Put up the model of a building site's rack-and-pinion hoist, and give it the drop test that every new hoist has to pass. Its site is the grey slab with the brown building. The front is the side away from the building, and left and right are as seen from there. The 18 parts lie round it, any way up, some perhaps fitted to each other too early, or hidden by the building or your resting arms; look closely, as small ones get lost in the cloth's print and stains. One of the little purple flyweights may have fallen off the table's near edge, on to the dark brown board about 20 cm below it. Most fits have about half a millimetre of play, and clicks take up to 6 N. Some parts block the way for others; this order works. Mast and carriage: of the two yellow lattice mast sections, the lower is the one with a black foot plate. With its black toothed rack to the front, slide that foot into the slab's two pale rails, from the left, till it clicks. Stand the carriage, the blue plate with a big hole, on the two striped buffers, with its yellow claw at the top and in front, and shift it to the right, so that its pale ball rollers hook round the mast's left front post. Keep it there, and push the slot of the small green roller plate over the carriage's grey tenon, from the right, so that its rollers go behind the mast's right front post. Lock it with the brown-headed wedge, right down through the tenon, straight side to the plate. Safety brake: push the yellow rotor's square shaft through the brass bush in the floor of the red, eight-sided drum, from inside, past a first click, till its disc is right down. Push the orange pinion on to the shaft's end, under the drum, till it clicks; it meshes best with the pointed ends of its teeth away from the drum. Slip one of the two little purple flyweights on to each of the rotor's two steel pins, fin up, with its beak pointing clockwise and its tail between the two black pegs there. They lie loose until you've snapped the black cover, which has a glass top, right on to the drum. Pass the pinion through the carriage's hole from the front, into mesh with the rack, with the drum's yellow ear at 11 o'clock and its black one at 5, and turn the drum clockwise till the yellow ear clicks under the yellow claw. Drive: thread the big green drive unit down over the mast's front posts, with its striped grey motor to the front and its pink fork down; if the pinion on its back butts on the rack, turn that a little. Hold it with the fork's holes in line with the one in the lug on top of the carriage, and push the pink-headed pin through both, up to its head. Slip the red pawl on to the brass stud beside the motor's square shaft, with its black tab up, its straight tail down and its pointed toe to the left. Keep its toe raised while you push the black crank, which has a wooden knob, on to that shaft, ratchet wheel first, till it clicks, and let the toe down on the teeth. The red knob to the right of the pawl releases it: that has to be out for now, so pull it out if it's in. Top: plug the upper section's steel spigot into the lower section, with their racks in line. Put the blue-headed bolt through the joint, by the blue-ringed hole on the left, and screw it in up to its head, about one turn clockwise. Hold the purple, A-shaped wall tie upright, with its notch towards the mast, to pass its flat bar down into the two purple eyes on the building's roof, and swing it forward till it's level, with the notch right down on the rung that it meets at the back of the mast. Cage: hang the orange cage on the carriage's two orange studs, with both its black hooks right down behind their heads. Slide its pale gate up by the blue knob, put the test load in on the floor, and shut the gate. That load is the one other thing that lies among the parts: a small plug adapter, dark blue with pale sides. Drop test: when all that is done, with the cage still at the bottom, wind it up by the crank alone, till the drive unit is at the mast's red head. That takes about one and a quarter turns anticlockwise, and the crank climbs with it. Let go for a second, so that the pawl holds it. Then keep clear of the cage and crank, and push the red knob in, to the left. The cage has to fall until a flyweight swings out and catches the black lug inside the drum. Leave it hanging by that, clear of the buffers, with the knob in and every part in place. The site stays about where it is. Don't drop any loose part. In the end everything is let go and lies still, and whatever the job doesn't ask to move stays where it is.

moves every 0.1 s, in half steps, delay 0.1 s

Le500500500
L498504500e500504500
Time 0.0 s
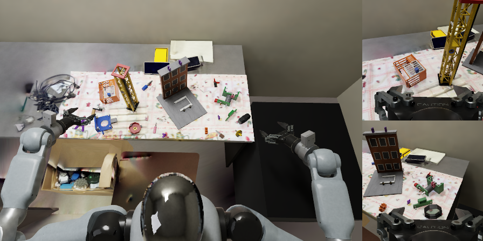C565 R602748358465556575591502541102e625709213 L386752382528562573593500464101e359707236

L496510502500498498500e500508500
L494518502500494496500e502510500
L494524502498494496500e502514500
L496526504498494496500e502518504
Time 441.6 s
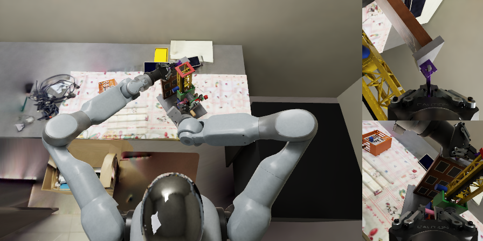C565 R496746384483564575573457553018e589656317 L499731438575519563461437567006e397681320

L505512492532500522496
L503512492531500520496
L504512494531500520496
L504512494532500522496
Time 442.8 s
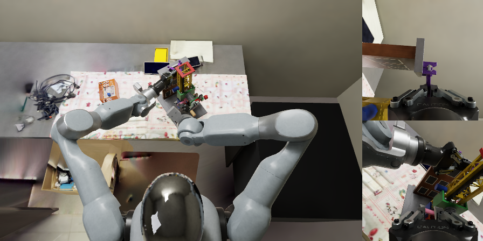C565 R496746384483564575573457553018e589656317 L501736435570503572502400502006e406678325

L500506500
L500506500
L500506500
L500506500
L500506500
L498504500
L498504500
L500506500
L500506500
L500504500
L500504500
L498506500
L500502500500500500514
L502500500500500500509
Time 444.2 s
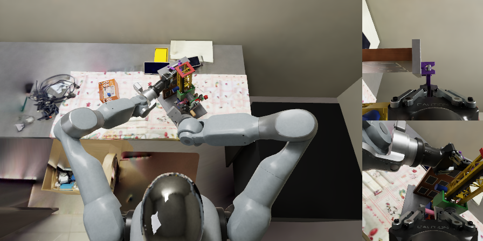C565 R496746384483564575573457553018e589656317 L501736435570502572505400498006e409677326

L502500500500500500506e518486505
Le518484505
L502494500
L498494502
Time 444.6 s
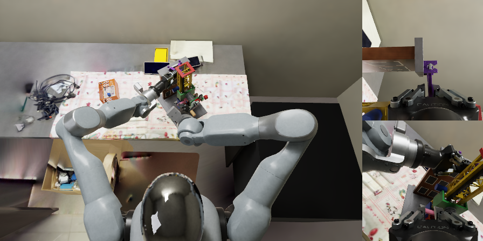C565 R496746384483564575573457553018e589656317 L501737435570503571506400498014e412675327

L498494502
L498494502
L498494502
L498494502
L498494502
L500496500
hold
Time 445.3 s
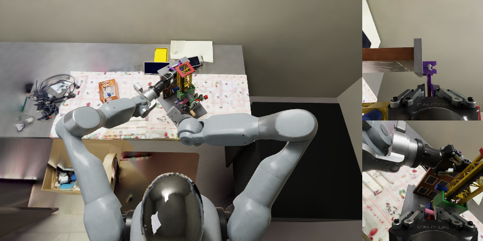C565 R496746384483564575573457553018e589656317 L501737435570502571506400498014e411675326

hold
hold
L481500479
L461500458
L449502457496496496500e481464479
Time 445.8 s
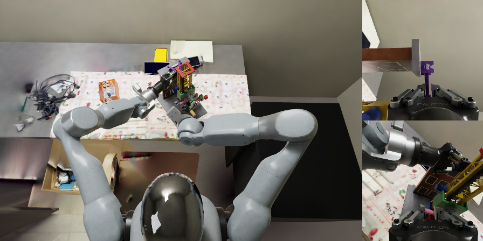C565 R496746384483564575573457553018e589656317 L498736433570502572505400497014e410673325

L451500461491494493500e489460481
L450496475485488487500
L439492490479480481500
L441490492479478479500
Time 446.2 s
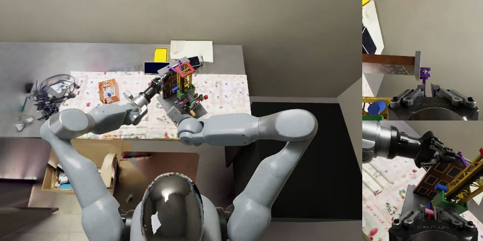C565 R496746384483564575573457553018e589656317 L486735427564502577497400505014e404668320

L445488492478480477500
L445498490478480477500
L443496490479478479500
L445500488479480479500
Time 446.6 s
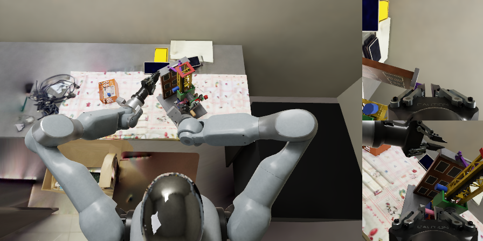C565 R496746384483564575573457553018e589656317 L472733427550506586479404519014e395666313

L447498489480480477500
L443506490479478479500
L445506488479480479500
L445510488478480477500
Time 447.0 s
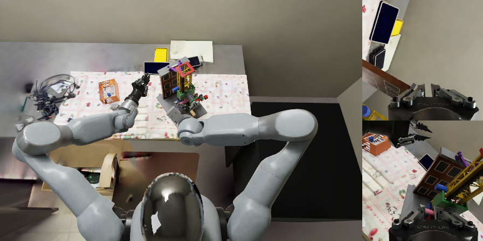C565 R496746384483564575573457553018e589656317 L459734425537513592461413528014e387665306

L443514490479478479500
L445514490481478479500
L445516490481480479500
L443522492479480479500
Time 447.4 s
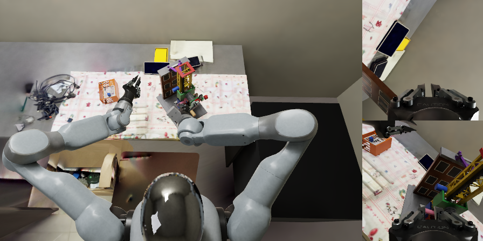C565 R496746384483564575573457553018e589656317 L446738423524523594442425533014e381666300

L441522494480478477500
L443524494480478477500
L443530492479478479500
L442528496481478479500
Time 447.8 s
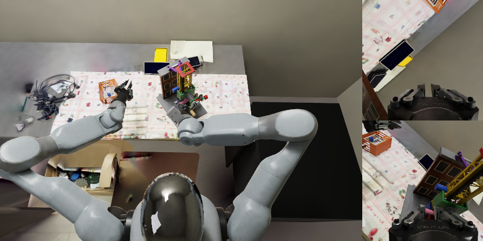C565 R496746384483564575573457553018e589656317 L433744421513535593426441533014e376668294

L440530498481478479500
L438534500481478479500
L438536500481480479500
L462522501489488489500
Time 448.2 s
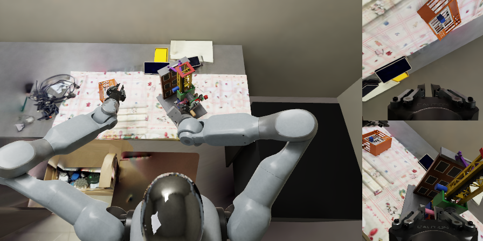C565 R496746384483564575573457553018e589656317 L421752420505548588413459527014e373670291

L462522503489486489500
L454538501483482483500
L460524505489488489500
L458526505489486489500
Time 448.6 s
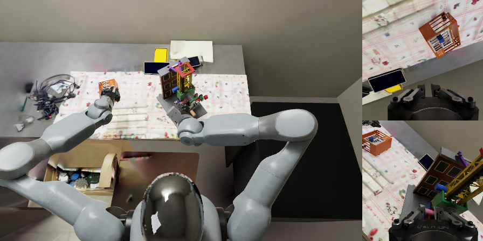C565 R496746384483564575573457553018e589656317 L412758420501556583407470521014e372672290

L452540503483482483500
L458530505487486487500
L458526509489486489500
L454540509485484483500
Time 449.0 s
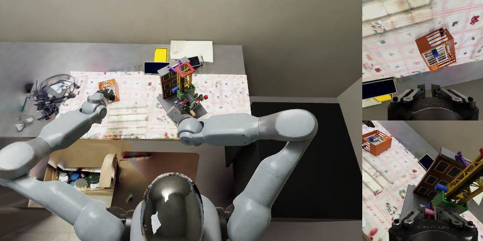C565 R496746384483564575573457553018e589656317 L404765420498564577403482513014e372674291

L458534509487486489500
L457532511489486489500
L457540511485484485500
L454536509487484489500
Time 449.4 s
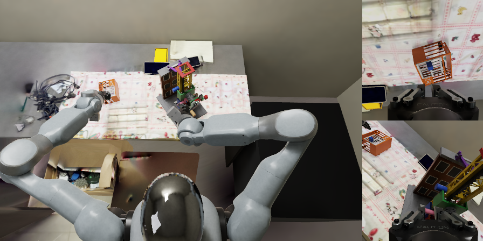C565 R496746384483564575573457553018e589656317 L396773421498572569400493504014e373676294

L457532517489486489500
L459540515487486485500
L453538515487484487500
L473516512494492494500
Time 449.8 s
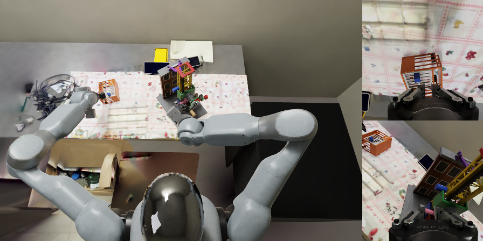C565 R496746384483564575573457553018e589656317 L387782422499579561400503493014e376679299

L481512511498494496500
L483520509495494492500
L480522507494494494500
L483514509496494496500
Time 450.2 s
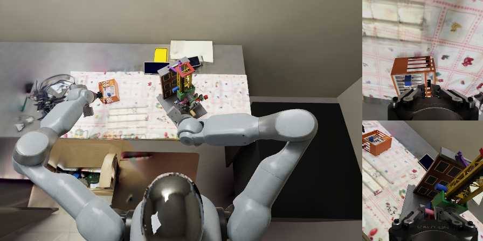C565 R496746384483564575573457553018e589656317 L383786423499582558401507488014e377682302

L488512507496494496500
L488512505496496496500
L490508507498498496500
L492508507498496496500
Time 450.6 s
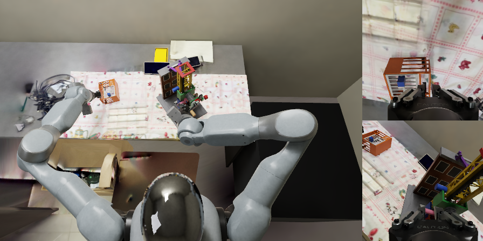C565 R496746384483564575573457553018e589656317 L380788424499583555402510484014e379683305

L492510505496496496500e515498517
L494508504e515494515
L492504503
hold
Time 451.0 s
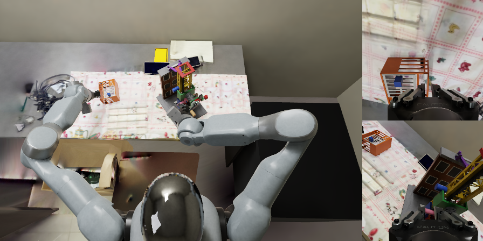C565 R496746384483564575573457553018e589656317 L379790425500585553402511482014e381683307

hold
hold
hold
hold
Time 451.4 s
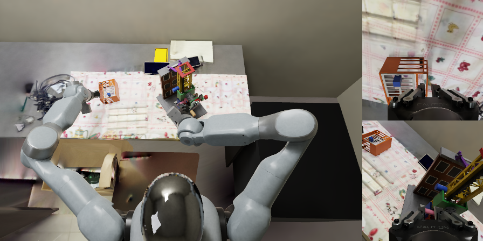C565 R496746384483564575573457553018e589656317 L379790425500585553402511482014e382684307

hold
L501514508
L501526514
L499528514
L497516512500498502500
L497512512
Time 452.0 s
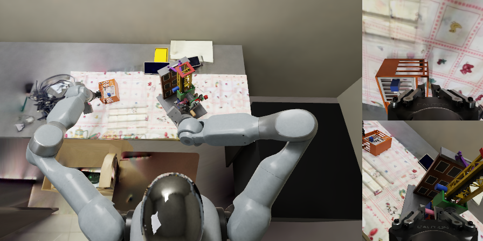C565 R496746384483564575573457553018e589656317 L379795427500585553402511482014e384686310

L501512510
L499512508
L501510508e517502515
L501510510e517500517
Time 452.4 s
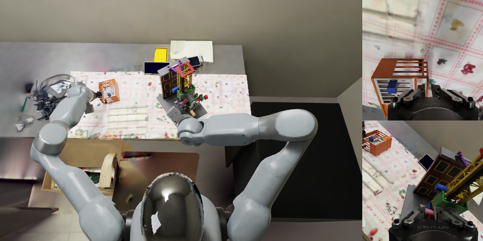C565 R496746384483564575573457553018e589656317 L379798429499585553402511482014e386688312

L497512508
L494508504
L498506500
hold
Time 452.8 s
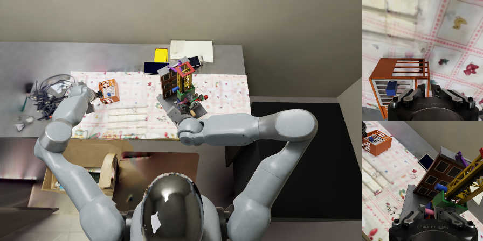C565 R496746384483564575573457553018e589656317 L378799431499585553402510482014e388689315

hold
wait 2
L500500500500500500486
L500500500500500500486
L500500500500500500494
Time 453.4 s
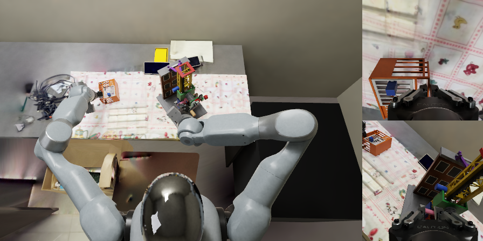C565 R496746384483564575573457553018e589656317 L378799431499585553402510482005e388689315

hold
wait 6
R486498505504484496494 L504478498
R471494512509470491494 L508456497500502502498
R477496516509470489500 L530446492503512510498
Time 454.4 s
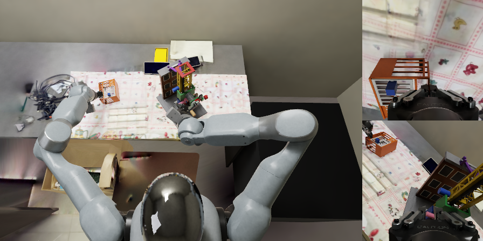C565 R493745385478563574567455559016e589656316 L379797430499585553402510482003e388687314

R479496517509472491500e493476488 L549456479505520520498
R487496515506480494500e489472489 L551478477503518516498
R485494515507480491500 L554480474501518514498
R479492515509474491500 L550468475503520520498
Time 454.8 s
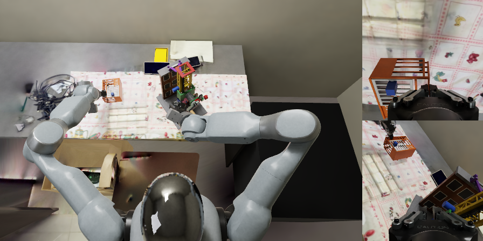C565 R488745387467560572552448568013e589653315 L386789427495583556400499493003e386678310

R485496513508480493500 L549470481503518514498
R485494515508480495500e490482495 L553474478503518514498
R479494515508474493500e488480495 L550468475505520522498e509456489
R487494517508482493500 L551472481503518516499e510462493
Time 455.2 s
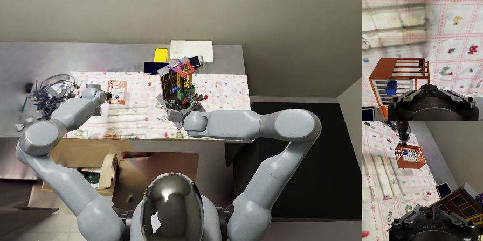C565 R483744389456558568536441573013e587650314 L395782423491580559401485506003e385672307

R485494517508480493500 L551476477501518516498
R477496514509472491500 L548468475503520520498
R487494517508482493500 L551470483505518514499
R485496515508482493500 L551472481503518516498
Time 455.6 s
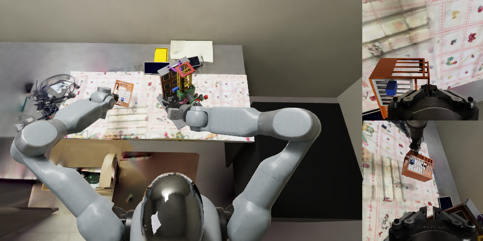C565 R479743391448557563520436574013e586649314 L405776419490578562406473518003e387664306

R475494516510474493500 L548468475503520522498
R483494517508480493500 L549470481503518516498
R485494517508480493500 L547472479503518516498
R477494516509472491500 L549466477505520520498
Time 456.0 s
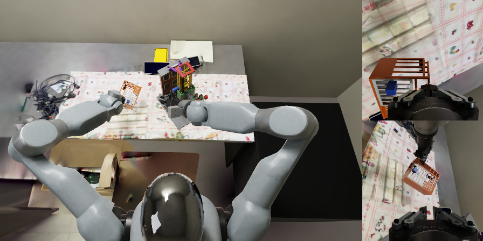C565 R474742393440556557504431572013e583648315 L414770415488575565413460529003e390659305

R485494517508480493500 L551470481503518516498
R485494519508482493500e493508511 L547472479503518516498
R479498515507474491500e489512513 L549464479505520522498
R481494515506480496500 L547472481503518516498
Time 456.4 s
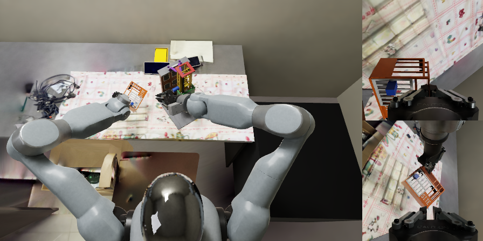C565 R469741395434557549487427567013e580648316 L423763412487571569423448538003e394653304

R481492517508480495500 L547472479503518516498
R475496514510472493500 L551464477505520520498
R483498517508480493500 L549470481503518516498
R485498519508482493500 L545472481503516516498
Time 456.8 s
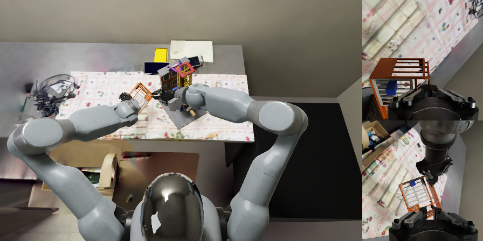C565 R464740397428557539472425560013e577649319 L433757407488567573436438546003e399647304

R481498513508478493500 L545466483505518518498
R483498517508480493500 L547470481505518516498
R493498514504490498500e499518512 L525482488503510510498
R499498510e511518507 L522486493503508508498e528478496
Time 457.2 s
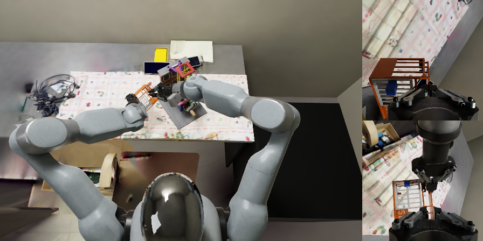C565 R460740399426559531461423551013e573650321 L441752404488564576449431551003e404642303

R500498504 L524482494503508508498e532474496
L521482491503508508498
L515486491501506508498
L512488493500506506498
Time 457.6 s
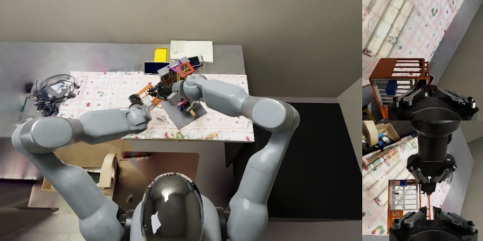C565 R460740400425559531461423551013e574652322 L445749402489563577455428553003e408639303

L514488497502506504498
L514488497502506504498e522484497
L514488497502506506498e526480496
Re510510503 L510490495502504506498
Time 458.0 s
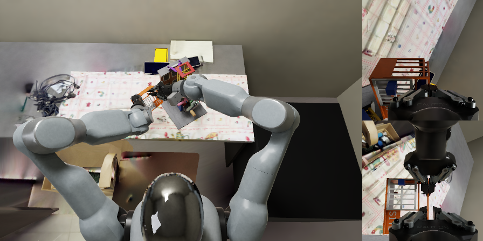C565 R460739400425559531461423551013e574652322 L448748401490562578460426554003e411636302

Re510510503 L504496496
L502496500
L500494502
L500494502
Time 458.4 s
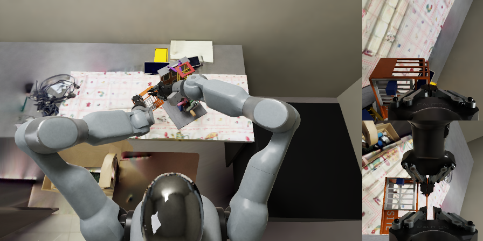C565 R460739400425559531461423551013e575654322 L449747401490561578462425554003e413635302

L500496502
L500496502
L500496502
L500496502
L500496502
L500496502
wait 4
R488514505
R479524509
R474526508
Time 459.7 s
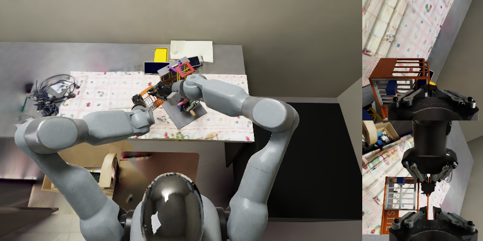C565 R459741401425559531461423551013e574654323 L449747401490561578462425554003e413635302

R480518507
R484512505e497522512
R486510505e501522512
R486508505
